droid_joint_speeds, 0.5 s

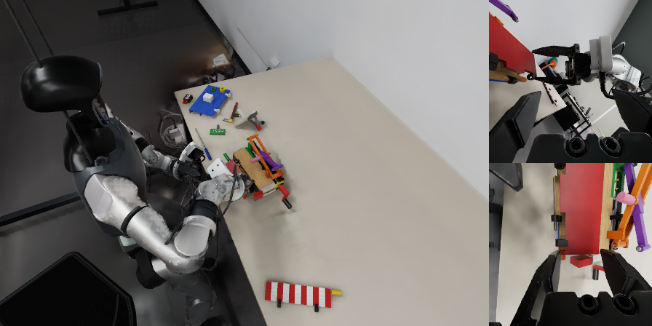R joints -55 -66 64 -27 13 37 31, 316 -93 85, 49 40 -77, 81 11 57, 43. L joints -9 38 -61 -9 -87 -18 -32, 226 -33 111, 50 -82 29, -59 -8 80, 82. Camera 117 -545 792, 26 58 -77, 92 -40 0

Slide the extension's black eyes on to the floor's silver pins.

[0.03, 0.08, 0.05, 0.07, -0.05, 0.00, -0.03, 1.00, 0.00, 0.00, 0.00, 0.00, 0.00, 0.00, 0.00, 0.00]
